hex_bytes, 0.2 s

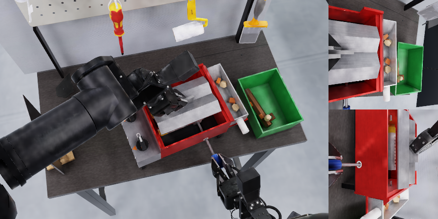R 144 875 218, -35 43 84, 92 -1 39, 17. L 40 781 353, 53 82 22, 39 0 -92, 6. Camera 953, 0 92 39, 100 0 0

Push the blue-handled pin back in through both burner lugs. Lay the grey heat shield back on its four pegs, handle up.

820801843800800800FFF800800800800800800FFF
